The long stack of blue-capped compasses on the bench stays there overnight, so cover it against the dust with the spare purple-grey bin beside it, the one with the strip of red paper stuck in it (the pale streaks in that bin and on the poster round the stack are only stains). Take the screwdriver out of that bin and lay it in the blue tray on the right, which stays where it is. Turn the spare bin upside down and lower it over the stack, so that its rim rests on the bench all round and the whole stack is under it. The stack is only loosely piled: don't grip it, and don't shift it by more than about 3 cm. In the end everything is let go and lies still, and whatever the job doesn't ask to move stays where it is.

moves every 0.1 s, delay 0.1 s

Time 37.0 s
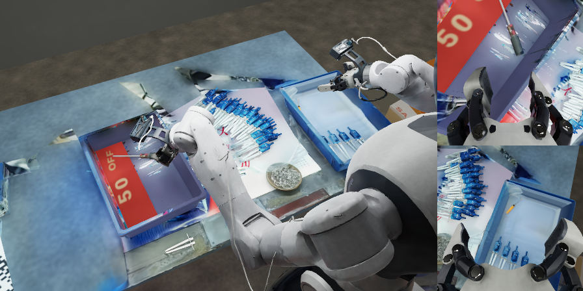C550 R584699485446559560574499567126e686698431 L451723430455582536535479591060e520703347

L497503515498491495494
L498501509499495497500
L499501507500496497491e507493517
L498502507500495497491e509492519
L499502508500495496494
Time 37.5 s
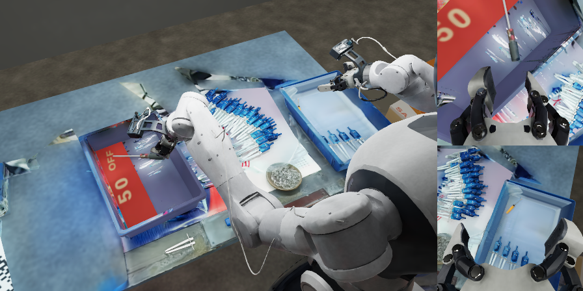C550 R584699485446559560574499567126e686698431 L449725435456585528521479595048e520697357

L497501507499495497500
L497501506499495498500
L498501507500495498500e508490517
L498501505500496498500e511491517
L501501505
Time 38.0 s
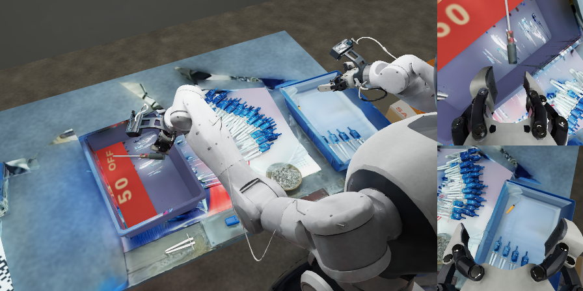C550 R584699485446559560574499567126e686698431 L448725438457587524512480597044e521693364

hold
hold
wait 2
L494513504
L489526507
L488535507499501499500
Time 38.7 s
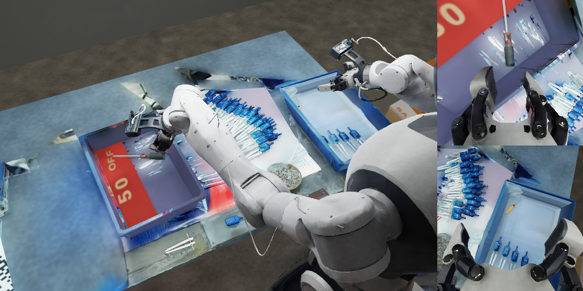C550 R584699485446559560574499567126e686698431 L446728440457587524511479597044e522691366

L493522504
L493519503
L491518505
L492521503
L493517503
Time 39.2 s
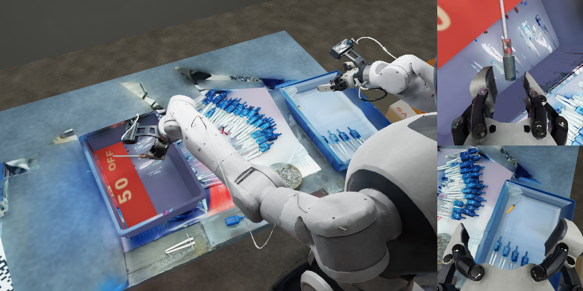C550 R584699485446559560574499567126e686698431 L441740443458587524512479597044e520687368

L496510501
L496508501
L495508502
L496508501
L497507501
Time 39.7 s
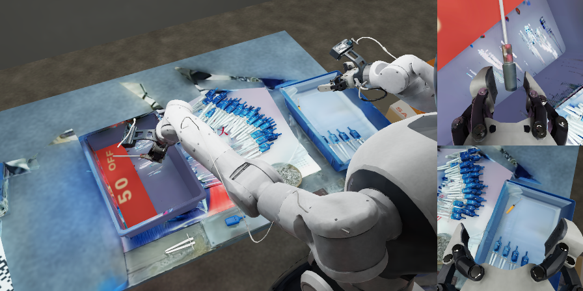C550 R584699485446559560574499567126e686698431 L439745444458588524512479597044e517684370

L497506501
L497505500
L497505500
L496505500
L498503500500500499460
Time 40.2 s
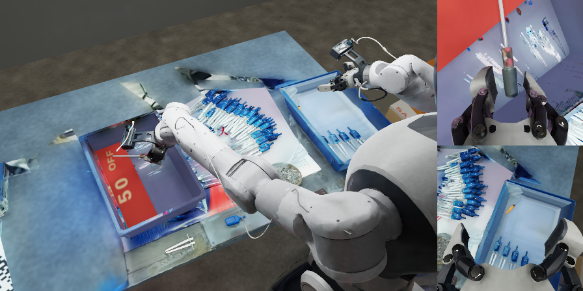C550 R584699485446559560574499567126e686698431 L438748444458588524512479597044e516681371

L499501500500500499460
L499500500500500500469
L499500499500500500477
L499500499500500500477
L499500499500500500477
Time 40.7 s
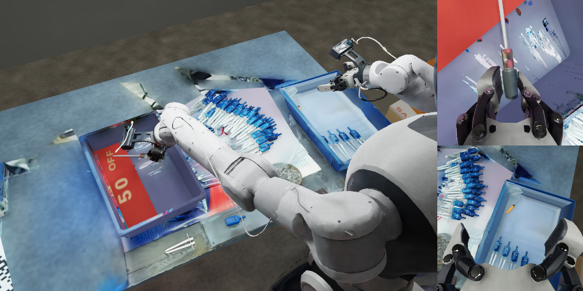C550 R584699485446559560574499567126e686698431 L438749445458588524512479597024e515680371

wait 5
L501485499
L501470498
L499461500
Re506490505 L499472500
Re508488505 L502473500
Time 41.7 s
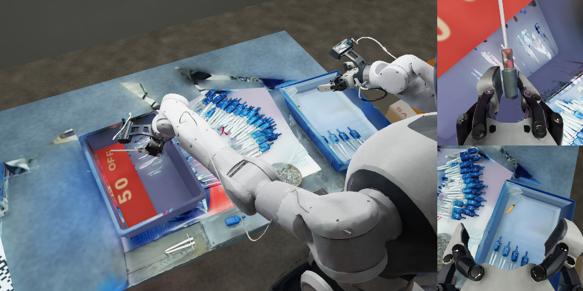C550 R584699485446559560574500567126e686698431 L438738444459588524512479597024e516682370

L505469499500501501490
L504463501
R510488506502496501500 L512467504501505503490
R519477513505491501500 L521471507501509503490
R525471519506492501500e528479491 L531482511500513504490e520515499
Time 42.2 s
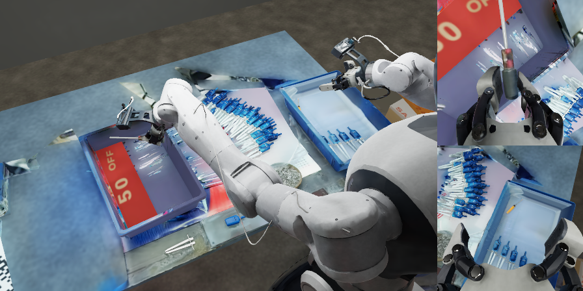C550 R586696486442557558570499571126e690694431 L442723444459587526517479596024e518685369

R524475518505494501500e522484491 L534490513500514505490e523517498
R519480514504495501500 L531498512501511503490
R517482512503495501500 L529499510501511504490
R517479513504494502500 L533499511500513504490
R516480513504494502500 L533500511500513503490
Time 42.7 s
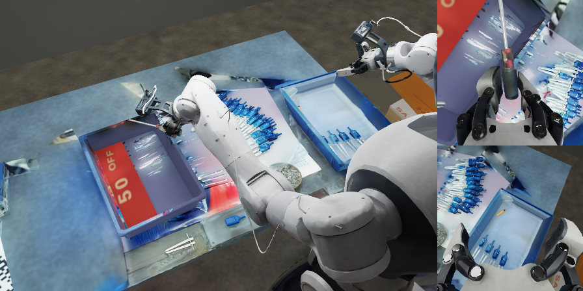C550 R596685492434552554560493580126e698690427 L456719449459584535539481590024e526692367

R517480513503494502500 L532499512500513504490
R517478513503494501500 L534499512500513505490
R516479512503495502500 L533499512500512504490
R515478512504494502500 L533499511501513503490e504509490
R516476513504493502500 L534499512501514504490e502509489
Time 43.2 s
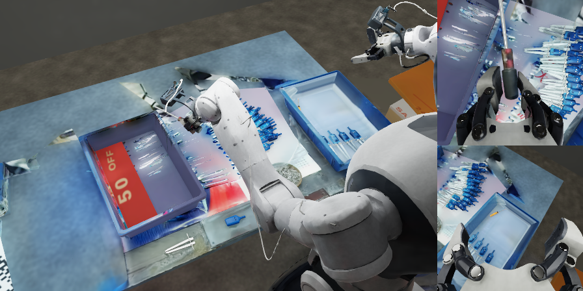C550 R604676498427548549550489586126e699690425 L473719455463581545560484579024e532697365

R516477512504494502500 L530500509499512505490
R516476512504494502500 L531499510500512504490
R516475512504493502500 L535498512500514504490
R515476513503494502500 L533499511500513504490
R515476512503494502500 L533499511501512504490e497504493
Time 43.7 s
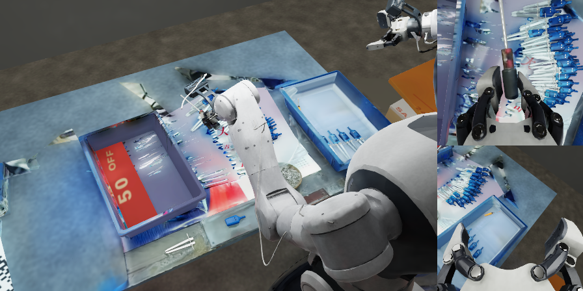C550 R612666503420543543539483590126e700686427 L488718460468579552577490563024e534701361

R516475512504493502500 L534499511501513504490e495504492
R515476512504494502500 L529500509500512505490
R516476512503494502500 L531499510500513504490
R516475512504493502500 L535499511500514504490
R515476512503494502500 L533499510501512504490
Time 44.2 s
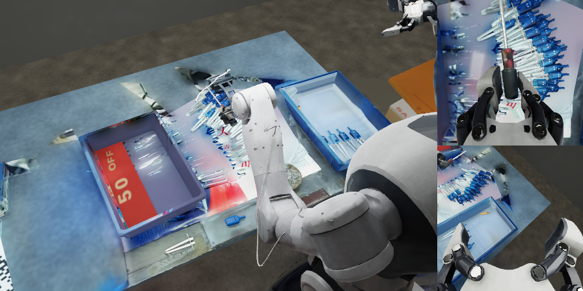C550 R620657509415539535528478593126e702679430 L504718465475577559590495544024e534702359

R507486506501497501500 L533499509501512504490e495500497
R501493502 L535500510500514504490e492499498
R497496499 L530498509500513505490
R498496499 L531498510501512505490
R498496499 L534498510501513505490
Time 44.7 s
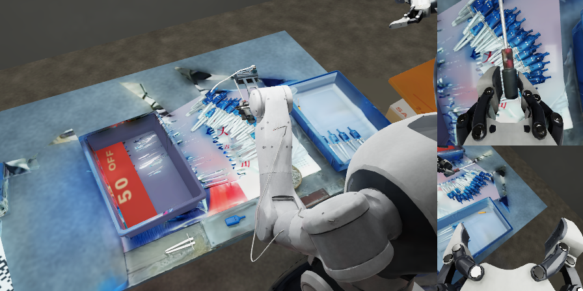C550 R623653511414539533525476594126e703673432 L520718470484575564597502522024e534703358

R498496499 L534499509500513504490
R498496499 L533499509500513503490e494495504
R499498500 L534498510501514504490e492494505
L529499508501512505490
L531500507500512505490
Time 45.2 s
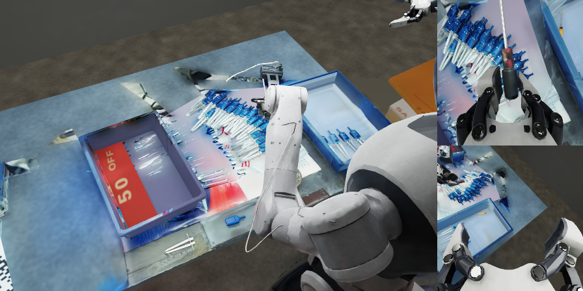C550 R623652511413538532525476594126e703673432 L537718474494574567600509499024e533701360

L535499509500513504490
L534498509501513504490
L532499508501513504490e495491509
L535500508500513504490e494490511
L530499508501512505490
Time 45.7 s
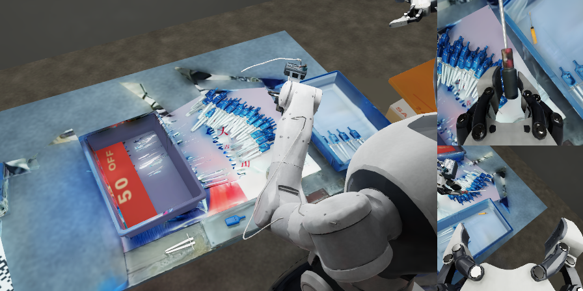C550 R623652511413538532525476594126e703673432 L554719477504574567596515477024e534699363

L532499508501513505490
L535500508500514505490
L533499508500512504490
L532499508501512504490e499486514
L534499508501513504490e499483516
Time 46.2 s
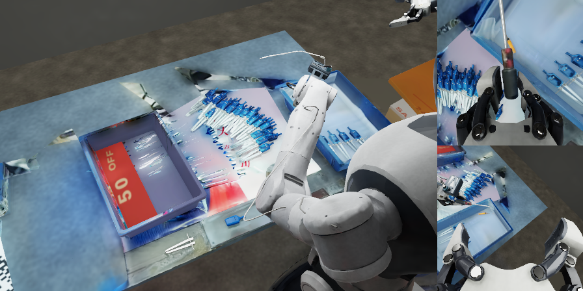C550 R623652511413538532525476594126e703673432 L570720481514575565587522456024e535694369

L529499507501512505490
L530504508500512504490
L532510509500512504490
L523508507500508503490
L515516507500505502490e504490509
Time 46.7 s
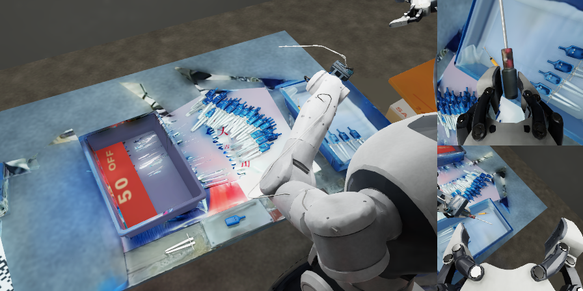C550 R623652511413538532525476594126e703673432 L586722484523576561574527439024e538688375

L513526509501504502490e504490508
L509523506500503503490
L506523505
L504524507
L503527505
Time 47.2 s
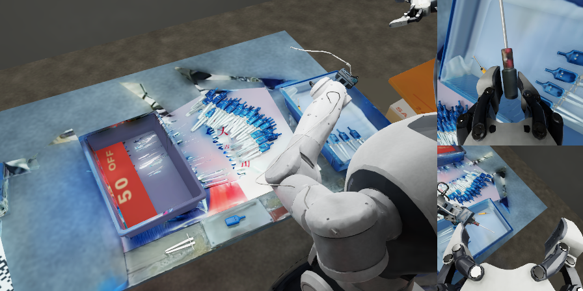C550 R623652511413538532525476594126e703673432 L591733487524576561570529435024e541685378

L502520503
L502516502
L502514501e501496503
L501513500e500496503
L498509502
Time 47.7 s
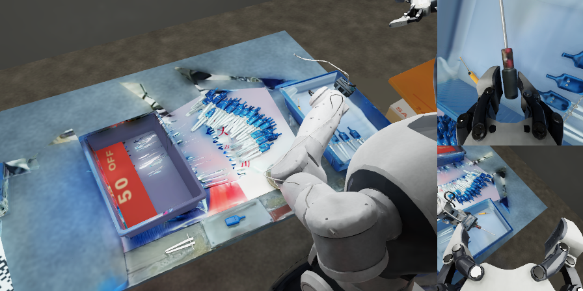C550 R623652511413538532525476594126e703673432 L593743488525576560571528435024e544685379

L498507502
L501505502
L501505502
L501505501
L500506501
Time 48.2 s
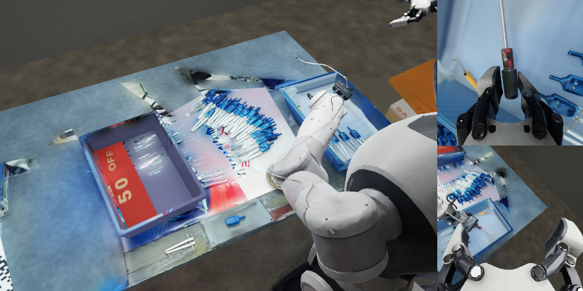C550 R623652511413538532525476594126e703673432 L592746488524576560570529435024e545684379

L500504500
L500504499e497497502
L500503499e497497502
L500503499
L500503499
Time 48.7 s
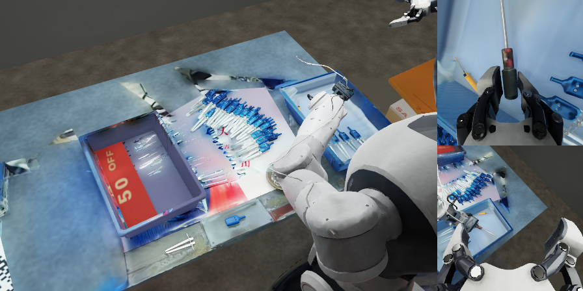C550 R623652511413538532525476594126e703673432 L592747489524576561571529436024e545683380

L499503499
L499503499
L500503499
L500503499
L499503499
L499503499
L500502499
L500502499
L499503499
L499503499500500500519
L499502499500500500519
L499502499499500500517
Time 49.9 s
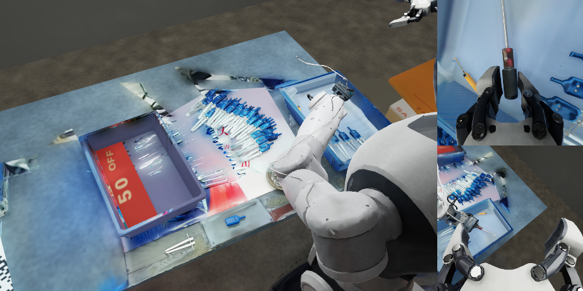C550 R623652511413538532525476594126e703673432 L592747489524576561570529435031e545683380

hold
hold
hold
hold
hold
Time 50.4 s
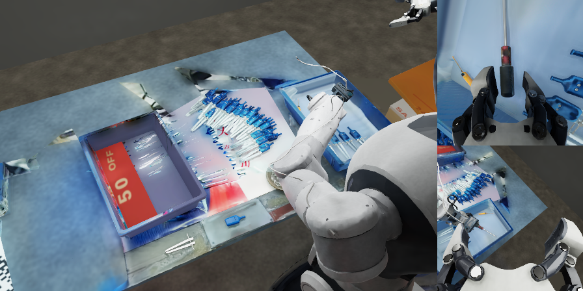C550 R623652511413538532525476594126e703673432 L592748489524576560570529435041e544683380

hold
L499486496
L498472493
L498454492
L497444491
L491445489501500500500
L485452486500500501500
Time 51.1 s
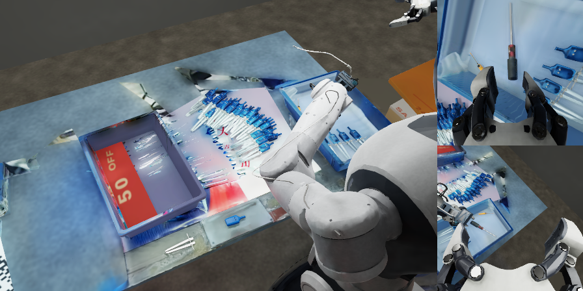C550 R623652511413538532525476594126e703673432 L590730484523577559570528435041e536683378

L476471483498501503500
L472485481497502504500
L470494481496501505500
L470496482496501505500
L470498481496502505500e474494491
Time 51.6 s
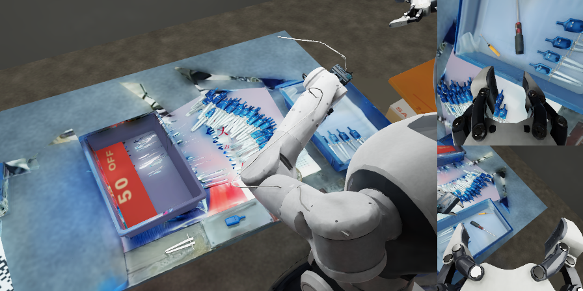C550 R623652511413538532525476594126e703673432 L578720475519582554568529432041e524682375

L467500480496501505500e472492490
L476500486497501504500
L478501486497501504500
L474501482496502504500
L467501480495501505500
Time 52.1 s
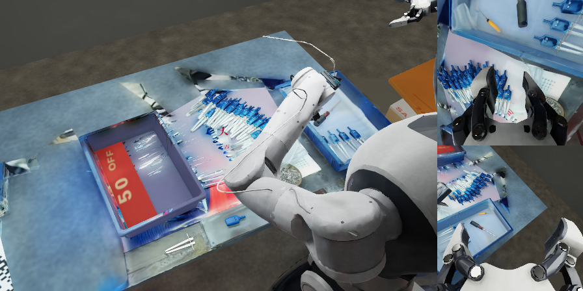C550 R623652511413538532525476594126e703673432 L565720466515587548564529429041e514679371

L477499487497500504500e480485494
L478499487497501504500e478482494
L472501482496502505500
L465502479495501506500
L478501486497501504500
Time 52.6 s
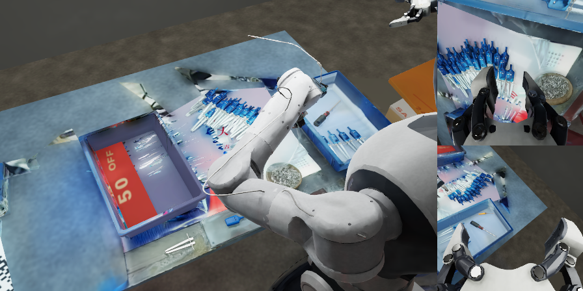C550 R623652511413538532525476594126e703673432 L552720457509591541561527425041e504674366

L479500486497501503500e481480491
L474501481496501503500e477475488
L463501479496500506500
L477502485497501504500
L479502484497501503500
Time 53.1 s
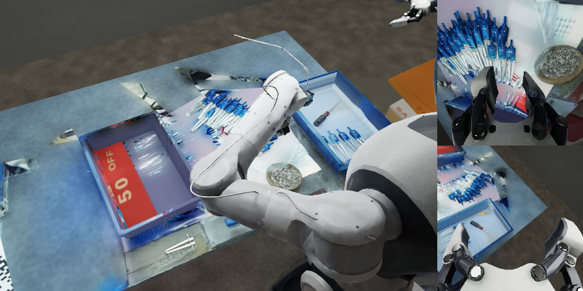C550 R623652511413538532525476594126e703673432 L539720449504594535558526423041e495667360

L475502479497501504500e482479485
L468502476496501505500e480474481
L477501484497501504500
L478502484498501503505
L475503479497501503505
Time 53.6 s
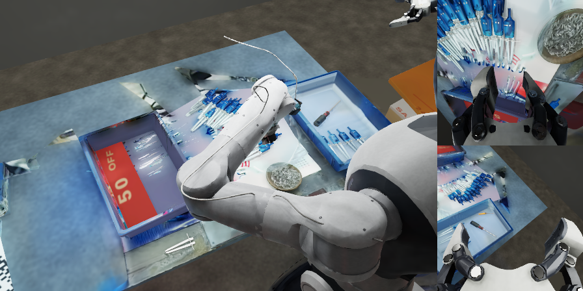C550 R623652511413538532525476594126e703673432 L528720440499595530555526420042e488660353

L469503475496500503500e486480479
L480502483497500502500e490479487
L478501483498501503500
L476502478497501503500
L469503474497500503500
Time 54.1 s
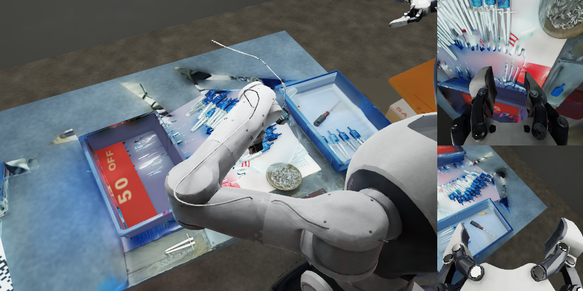C550 R623652511413538532525476594126e703673432 L516721430495597526553524419046e484653345

L480502482498501502500
L480502482498501502500e494487484
L477502478497501502500e494485480
L469502473497500503500
L480503482
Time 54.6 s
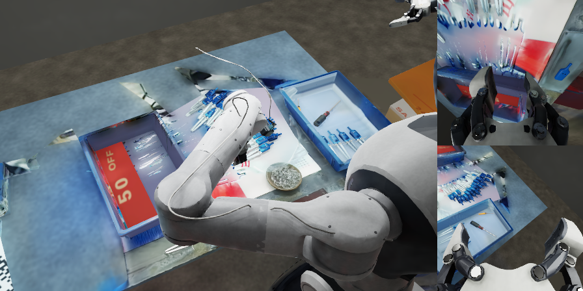C550 R623652511413538532525476594126e703673432 L504722420492597522551523417046e480649335

L481503482498500502500
L478503477
L472503472498500502500
L480503480
L482504480498500501500
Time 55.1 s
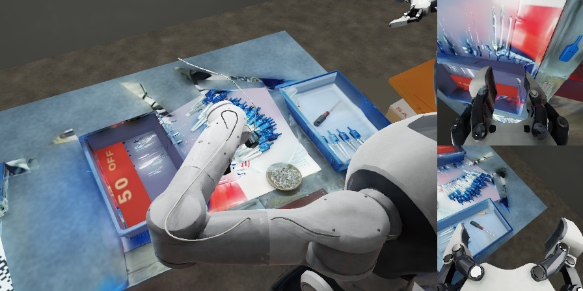C550 R623652511413538532525476594126e703673432 L492722410488597519550523416046e478647323

L478504476497500502500e500493479
L472505472497500502500e500493476
L481503481
L481502481498500501500
L478502477498500502500
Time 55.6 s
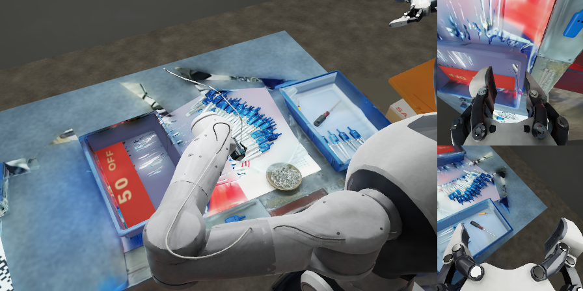C550 R623652511413538532525476594126e703673432 L482723400486598516548521415046e479645314

L473503473498499502500
L482504480
L485504483498500500505
L486503484498501501505
L485503484
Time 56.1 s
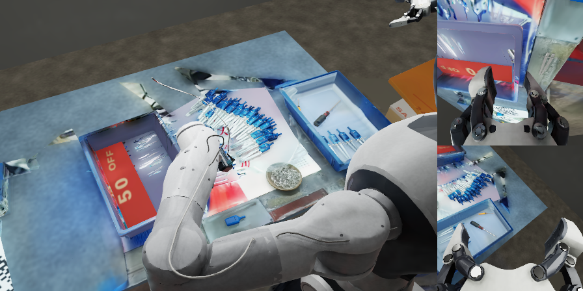C550 R623652511413538532525476594126e703673432 L472723391484598514547520414049e480644306

L489503487
L491503489498499500500
L493502492
L495502493
L495502493
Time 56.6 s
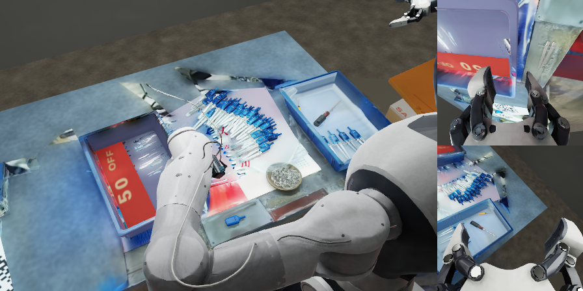C550 R623652511413538532525476594126e703673432 L467724386483598512547519414050e481643302

L495502493e501494497
L495502493499500501500e501493498
L493501494
L497501496
L499501498
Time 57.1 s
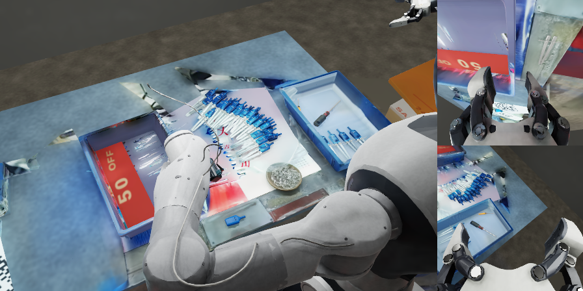C550 R623652511413538532525476594126e703673432 L465724384482598512547519414050e481642301

L500501498
L500502499
L500502499
L500501499
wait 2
L496515500501500498500
L492528502502500497500
L493526498
L496523499499500498487
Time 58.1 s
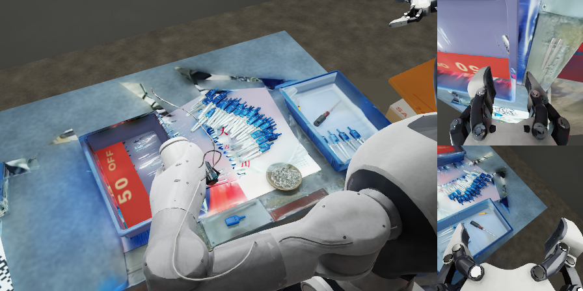C550 R623652511413538532525476594126e703673432 L463730385484598514547520414050e481643302

L497522502500500499487
L498522501499500500491
L499513500
L499511501500500499488
L498511501500500500488
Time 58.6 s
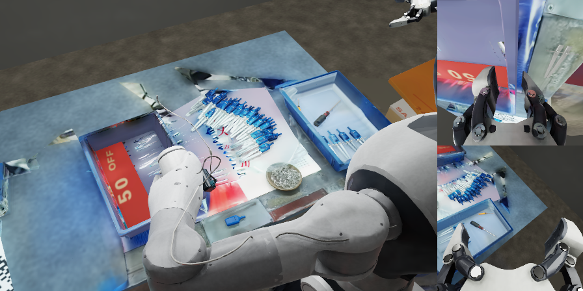C550 R623652511413538532525476594126e703673432 L462738385485598513547519414036e480645305

L499512500500500500492e499497507
L500510500e499496507
L498507500
L498506501
L499506502
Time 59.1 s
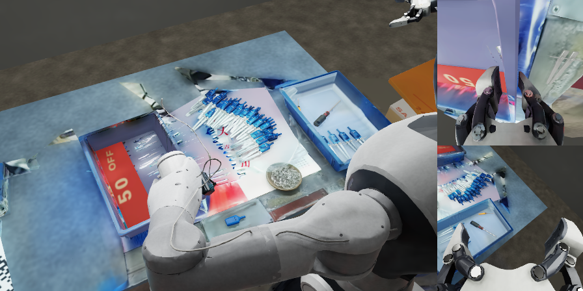C550 R623652511413538532525476594126e703673432 L461743386485598514547519414027e479645307

L499507500
L500506500
L500503499499500500474
L501502500499500500474
L500501500500500500485
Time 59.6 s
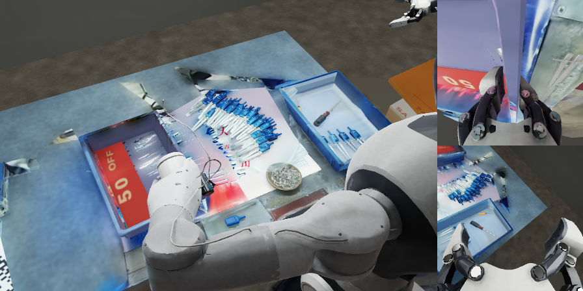C550 R623652511413538532525476594126e703673432 L460745386485598513547519414011e479646308

L501500500500500500495
L501500500500500500495
L501500500500500500495
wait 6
L500485501
L499471502
L496460506
L496470507
